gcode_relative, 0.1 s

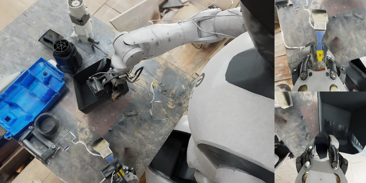R 423 -51 127, 21 32 -92, 84 -55 0, 40. L 266 218 60, 66 -33 -67, -45 -89 -1, 24. Camera 165 254 984, 17 -37 -92, -91 -41 0

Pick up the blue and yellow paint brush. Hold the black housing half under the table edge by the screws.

T1 G91 G1 X-15.1 Y-23.6 Z-0.3 A0.2 B0.1 C1.7 S0.0
T2 G91 G1 X0.2 Y-3.2 Z4.6 A1.9 B0.9 C-5.7 S0.0
